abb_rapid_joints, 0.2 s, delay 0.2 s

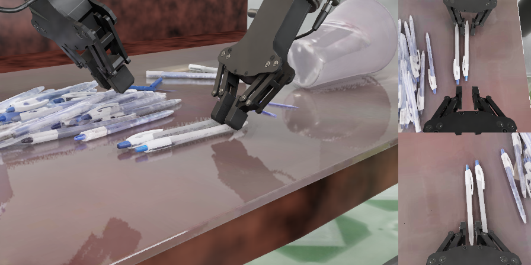R joints 26 7 -83 -62 12 24 19, 246 151 17, 3 58 -81, 100 -4 1, 14. L joints -3 60 44 -80 -6 -13 -51, 250 276 73, 0 -57 -82, -100 -1 1, 16. Camera -132 496 160, 74 -60 -30, -63 -77 -1
T_ROB_R: MoveAbsJ [26.5,7.1,-83.1,-62.5,11.7,24.4,19.4], vmax, fine, tool0;
T_ROB_R: g_MoveTo 14.1;
T_ROB_L: MoveAbsJ [-3.0,60.2,43.9,-79.5,-6.0,-13.0,-50.7], vmax, fine, tool0;
T_ROB_L: g_MoveTo 16.2;

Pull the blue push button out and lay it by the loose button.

T_ROB_R: MoveAbsJ [27.6,6.1,-84.0,-60.8,11.2,23.4,21.4], vmax, fine, tool0;
T_ROB_R: g_MoveTo 15.0;
T_ROB_L: g_MoveTo 16.8;
